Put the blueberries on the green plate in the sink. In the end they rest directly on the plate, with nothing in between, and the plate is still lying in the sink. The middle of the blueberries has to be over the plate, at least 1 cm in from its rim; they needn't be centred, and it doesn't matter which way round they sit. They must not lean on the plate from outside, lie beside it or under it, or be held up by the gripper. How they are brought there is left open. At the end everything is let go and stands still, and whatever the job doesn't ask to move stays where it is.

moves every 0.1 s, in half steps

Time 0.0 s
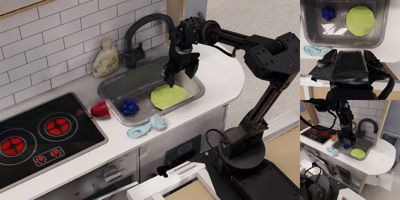C547 R519723478491599507417496445053

R480502506499484498500
R455500517503466496500
R446506517500460496500
R442510514500456496500
R444516513500456496500
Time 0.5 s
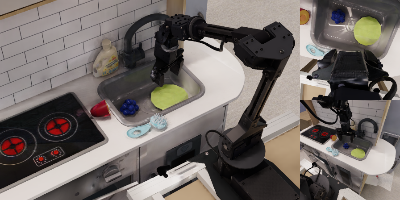C547 R511724481491600505431497428053

R444520513500458496500
R447524514500460496500
R447528514502458495500
R451532514502458495500
R452538511502458495500
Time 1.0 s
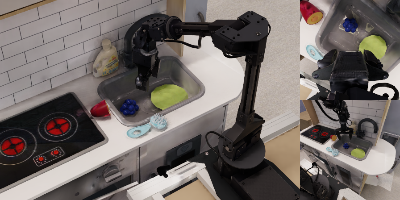C547 R499730483495600499463498407053

R455542514503458496500
R460542514503456496500
R474528511503474496500
R479526511504478498500
R477528512504472498500
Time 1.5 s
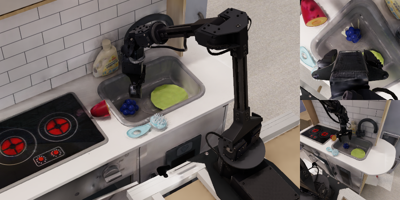C547 R494737484498600498485498401053

R477530512502472499500
R484520508502482499500
R486516507504486498500
R484516508504484500500
R484520508503482501500
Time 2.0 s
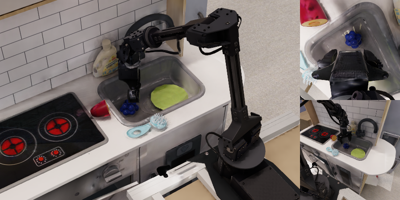C547 R492743486500600497501497400053

R487518509503484501500
R487516509504486500500
R487516509504484500500
R486512507503486501500
R489508506503490501500
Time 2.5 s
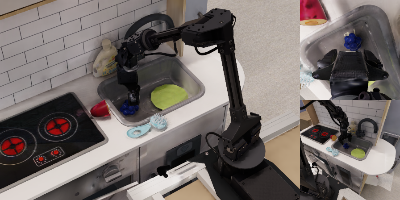C547 R491746486501600497509497400053

R491504505503494501500
R489502506503494501500
R489502506
R489502506504496500500
R495502503
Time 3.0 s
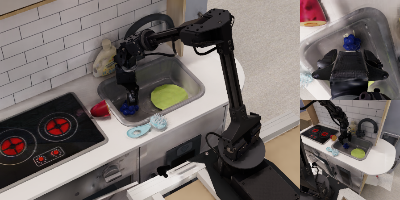C547 R491746487501600498511498401053

R496502502
hold
hold
hold
hold
R497520499
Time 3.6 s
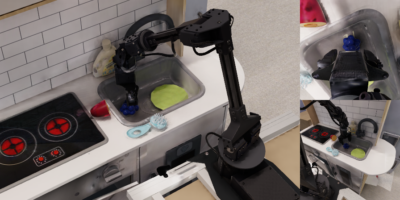C547 R490746487501600498512498401053

R496542497
R498554496
R502556495
R504546495
R504532495
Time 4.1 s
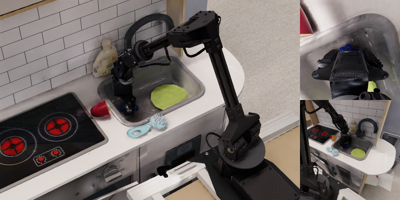C547 R488756488499600500513500401053

R504520498
R505512497
R503504496498500501460
R504504498498500501460
R505506497499502498460
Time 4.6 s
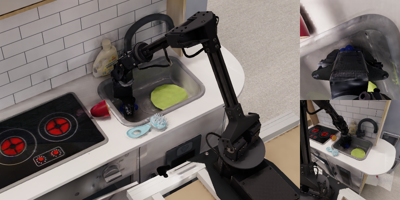C547 R488758488499600501513501401044

R505506497499502498460
R504506495497502499460
R503480505
R502456512
R506440515
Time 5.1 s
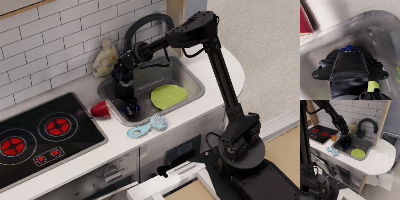C547 R489757487503600497514497401044

R512434514
R507452514
R504474512
R501488506
R500488504
R500488504
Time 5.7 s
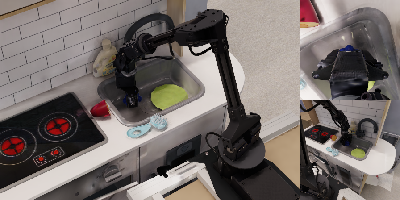C547 R490750488502600498514498401044

R500488504
R500492504
R500494504
hold
hold
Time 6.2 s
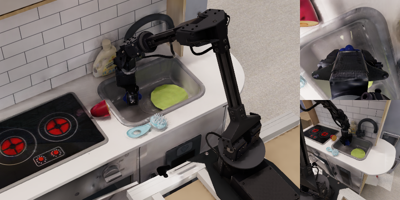C547 R490749489501600499513499401044

hold
hold
R522498507
R542494512
R553492520500504500490
R556500516
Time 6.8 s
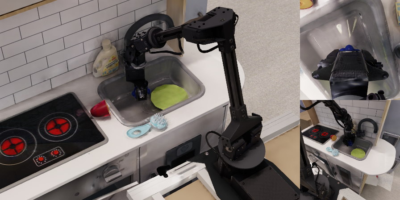C547 R497747492501600499514499401044

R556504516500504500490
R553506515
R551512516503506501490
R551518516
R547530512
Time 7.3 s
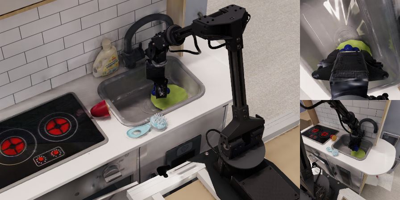C547 R509750496500600500511500401032

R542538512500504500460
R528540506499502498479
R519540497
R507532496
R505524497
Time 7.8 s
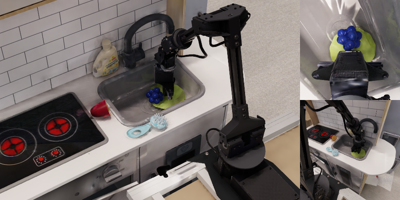C547 R514756497499600500509500400000

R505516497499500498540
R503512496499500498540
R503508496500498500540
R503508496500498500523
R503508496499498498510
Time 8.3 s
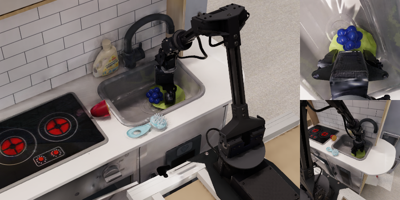C547 R514757497499600500509500400051

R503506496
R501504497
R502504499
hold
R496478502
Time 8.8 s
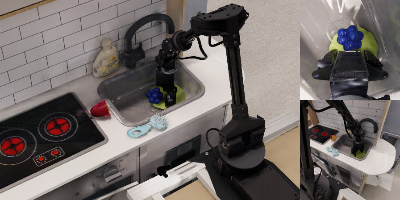C547 R514757497500600500509500400052

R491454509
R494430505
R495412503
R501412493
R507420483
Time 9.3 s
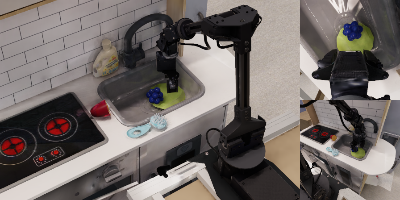C547 R515742496501600498509498400052

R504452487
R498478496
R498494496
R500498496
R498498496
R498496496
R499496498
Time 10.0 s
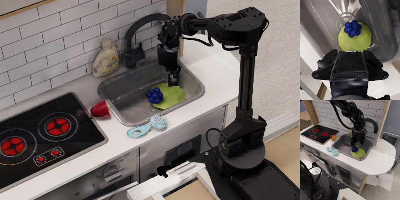C547 R516738495500600500509500400052

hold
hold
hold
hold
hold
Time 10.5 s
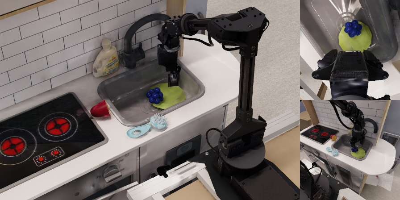C547 R516738495500600500509500400052

hold
hold
hold
hold
hold
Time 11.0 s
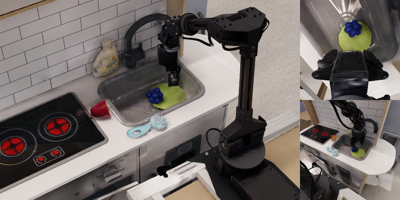C547 R516738495500600500509500400052

hold
hold
hold
hold
hold
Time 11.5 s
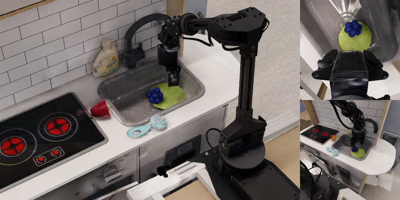C547 R516738495500600500509500400052

done
